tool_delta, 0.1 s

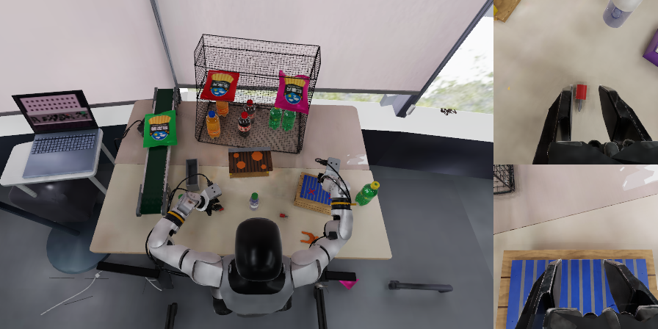R 350 1024 548, 17 82 55, 96 -1 -28, 42. L -95 1071 447, 59 77 25, 49 -11 -86, 25. Camera 1126, 2 86 51, 100 -2 0

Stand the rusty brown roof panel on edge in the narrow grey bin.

R500500500500500500501 L512502502494514481501
